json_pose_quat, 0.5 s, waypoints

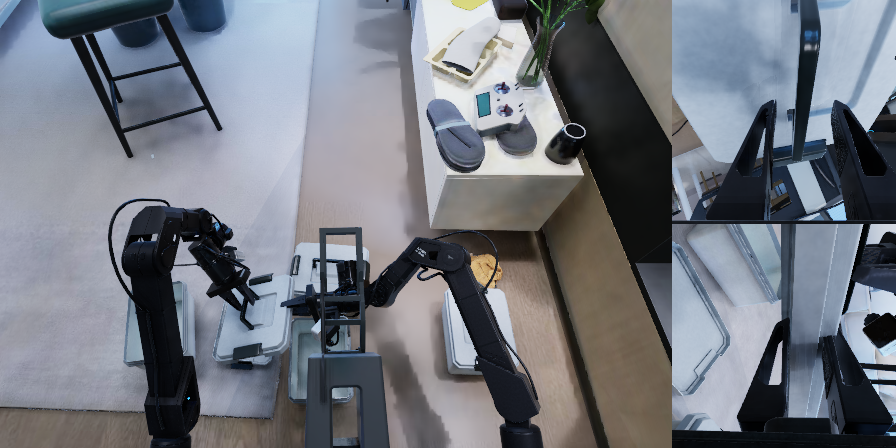R 244 136 310, -5 98 -17, 33 17 93, 19. L 256 236 336, -49 -46 -74, 15 -88 44, 30. Camera -119 7 1291, 53 0 -85, -3 -100 -2
{"right": {"position": [0.244, 0.136, 0.310], "rotation": [0.128, -0.111, -0.755, -0.633], "gripper": 0.019}, "left": {"position": [0.256, 0.236, 0.336], "rotation": [0.241, 0.934, 0.014, -0.264], "gripper": 0.030}}

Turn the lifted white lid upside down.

{"right": {"position": [0.245, 0.135, 0.311], "rotation": [0.129, -0.111, -0.751, -0.638], "gripper": 0.000}, "left": {"position": [0.245, 0.236, 0.340], "rotation": [0.228, 0.937, 0.013, -0.265], "gripper": 0.034}}
